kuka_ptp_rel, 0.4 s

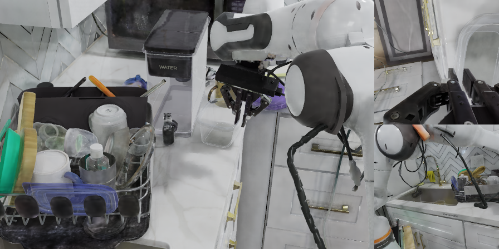R joints -32 37 4 -76 4 117 31, 655 -350 57, 8 6 -100, 88 46 10, 15. Camera -69 412 689, 66 -53 -53, -63 -78 0

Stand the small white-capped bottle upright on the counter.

PTP_REL {A1 0.03, A2 0.35, A3 -0.03, A4 0.54, A5 0.02, A6 -0.41, A7 0.03}
GRIP(38.1)
